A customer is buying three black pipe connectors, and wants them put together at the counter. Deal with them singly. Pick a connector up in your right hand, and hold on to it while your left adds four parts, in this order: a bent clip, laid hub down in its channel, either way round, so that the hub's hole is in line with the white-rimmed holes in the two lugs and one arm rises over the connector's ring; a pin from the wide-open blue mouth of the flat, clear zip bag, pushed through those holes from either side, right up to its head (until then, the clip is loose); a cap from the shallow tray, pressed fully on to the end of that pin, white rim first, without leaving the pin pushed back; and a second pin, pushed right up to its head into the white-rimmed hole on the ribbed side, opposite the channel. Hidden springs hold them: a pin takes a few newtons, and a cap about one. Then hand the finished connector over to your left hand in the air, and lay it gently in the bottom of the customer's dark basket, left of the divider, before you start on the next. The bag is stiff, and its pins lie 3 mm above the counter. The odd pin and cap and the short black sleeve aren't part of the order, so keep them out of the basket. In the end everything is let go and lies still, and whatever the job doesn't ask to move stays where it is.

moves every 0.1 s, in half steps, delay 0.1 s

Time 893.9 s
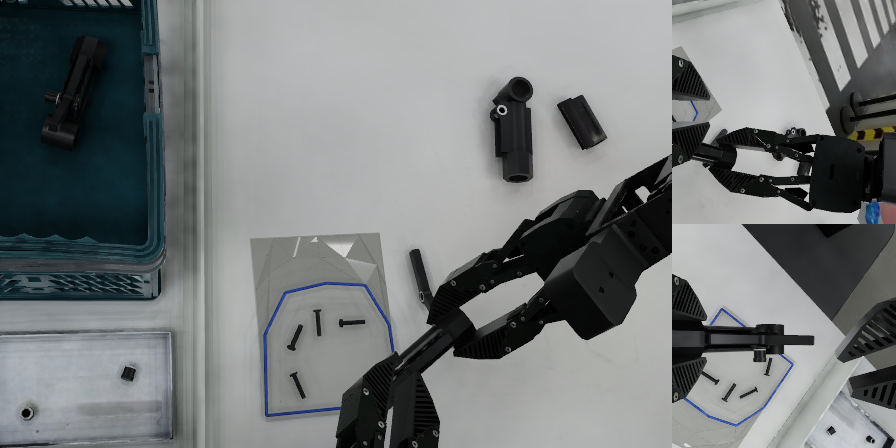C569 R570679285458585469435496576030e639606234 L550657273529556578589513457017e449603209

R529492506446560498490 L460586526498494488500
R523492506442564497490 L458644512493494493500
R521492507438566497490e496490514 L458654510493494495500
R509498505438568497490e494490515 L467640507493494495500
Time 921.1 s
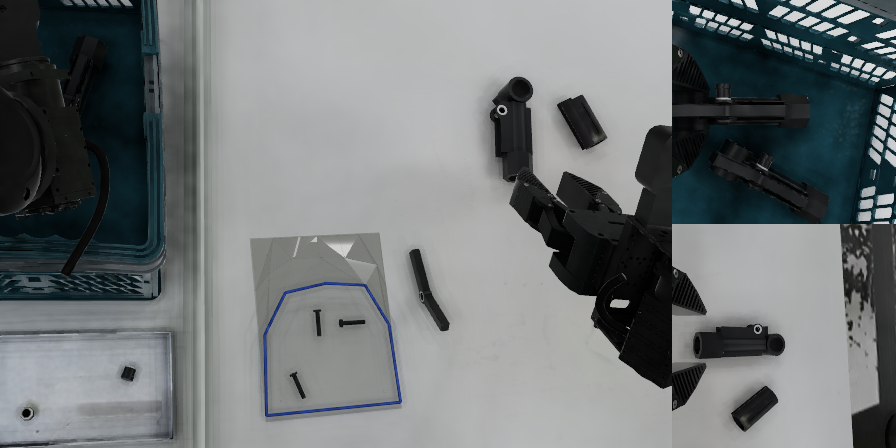C569 R599687327500573568600500500039e623625206 L474699321484595527595507532030e469594236

L496516501
L497506504
Re514496502
Re514496502
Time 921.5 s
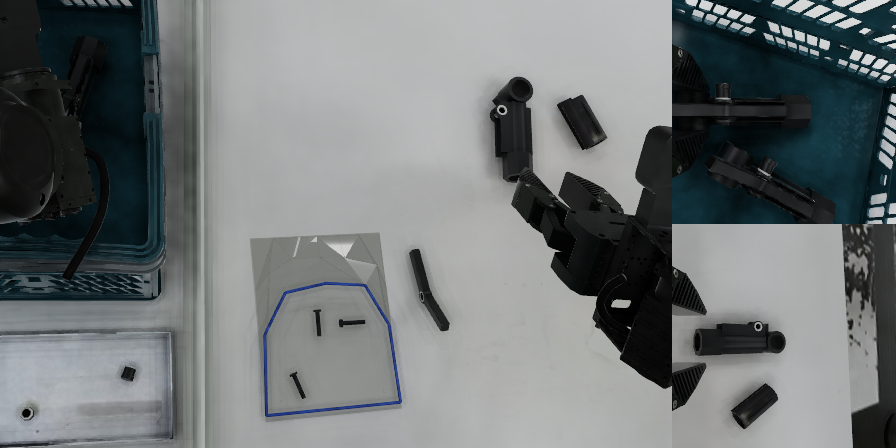C569 R599688327500573568600500500039e625625206 L474702321483595527594508532030e473594238

hold
hold
hold
hold
R499504504506500501512 L500500498500500500514
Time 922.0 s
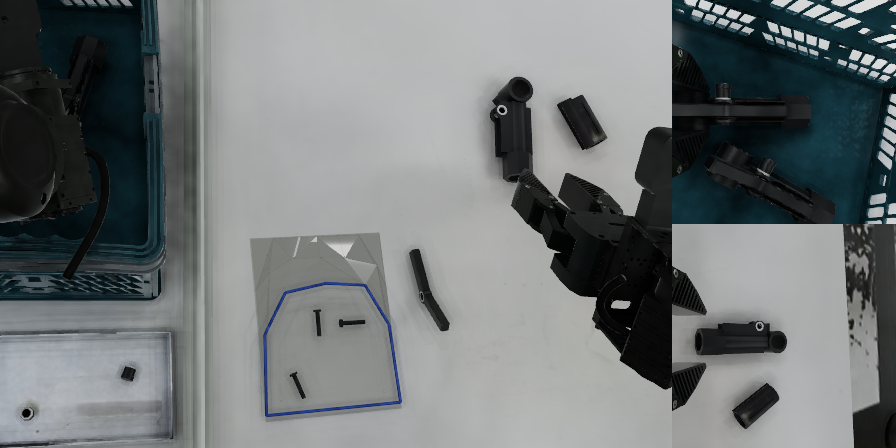C569 R599688327500574568600500500039e627624206 L474702322483595527594508532030e473594238

R501510506510500500512 L500500498500500500512
R503534507522500499509 L500490500500500500511
R502546514535500499500 L500478502500500500505
R501562506526500500500e498504488 L502432502
